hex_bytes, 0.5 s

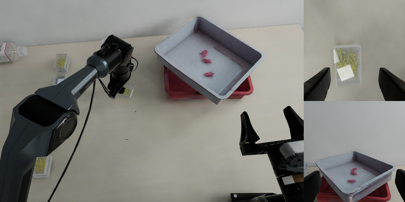R 268 462 223, -14 -3 99, 99 0 14, 100. L -103 658 446, -8 97 22, 31 -19 93, 62. Camera 721, 1 87 49, 100 -1 0

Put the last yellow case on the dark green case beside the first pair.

8008008008008008000007EC80980180B7FA7F3603
